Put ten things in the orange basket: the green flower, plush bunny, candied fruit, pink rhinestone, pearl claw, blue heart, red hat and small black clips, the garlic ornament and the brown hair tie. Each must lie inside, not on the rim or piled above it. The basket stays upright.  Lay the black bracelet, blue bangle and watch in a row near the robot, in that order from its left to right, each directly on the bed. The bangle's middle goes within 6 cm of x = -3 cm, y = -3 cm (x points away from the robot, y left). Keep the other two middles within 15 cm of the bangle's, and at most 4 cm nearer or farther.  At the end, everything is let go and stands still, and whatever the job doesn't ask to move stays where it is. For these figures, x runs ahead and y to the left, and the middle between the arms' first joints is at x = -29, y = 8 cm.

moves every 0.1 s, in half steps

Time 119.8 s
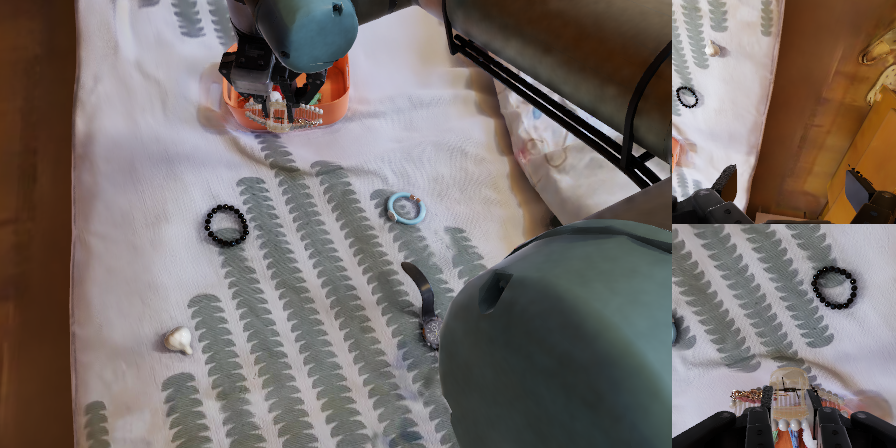C565 R486648368500600500401500515029 L408582274481588544407498463088

R520540700
R526546674500498498490
R530544645
R528538607
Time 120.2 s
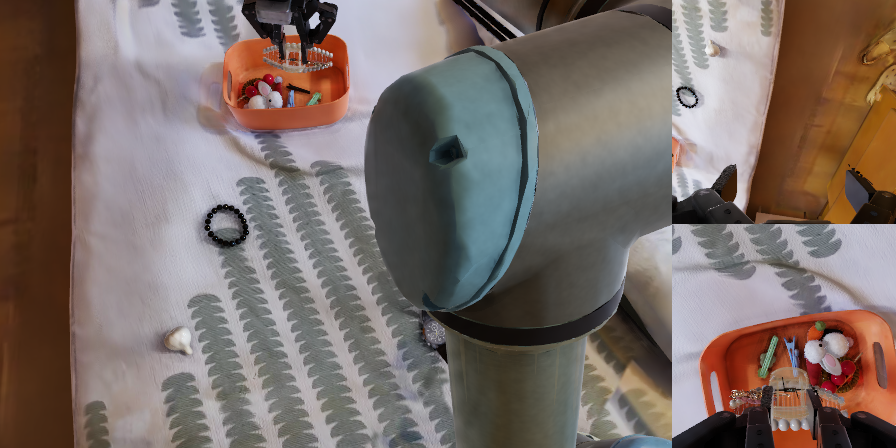C565 R491656398500600500401500514029 L408582274481588544407498463088

R521524565
R508512529
R502504508
hold
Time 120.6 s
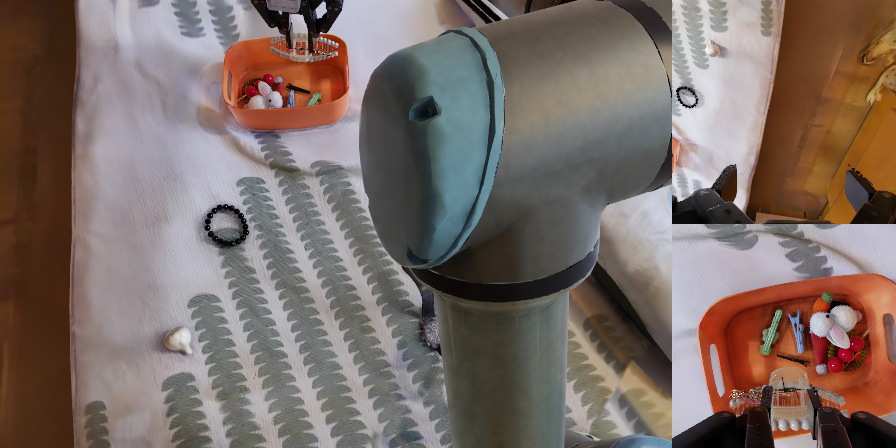C565 R493658404500600500401500514029 L408582274481588544407498463088

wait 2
R500524500
R500568500
R502586500
R502558498
